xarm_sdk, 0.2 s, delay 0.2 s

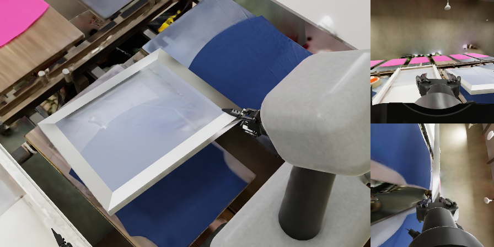R 372 -285 102, 95 22 -24, 24 3 97, 27. L 416 339 235, 93 -24 -27, -24 -97 0, 89. Camera -41 323 1266, 35 -37 -86, -72 -69 0
right.set_servo_cartesian([372.2, -284.9, 102.3, 103.7, -1.5, 103.0])
right.set_gripper_position(258)
left.set_servo_cartesian([415.9, 339.0, 235.1, -179.5, -74.3, -14.6])
left.set_gripper_position(850)

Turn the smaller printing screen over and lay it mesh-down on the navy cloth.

right.set_servo_cartesian([331.7, -272.7, 136.4, 104.8, -5.4, 115.7])
right.set_gripper_position(186)
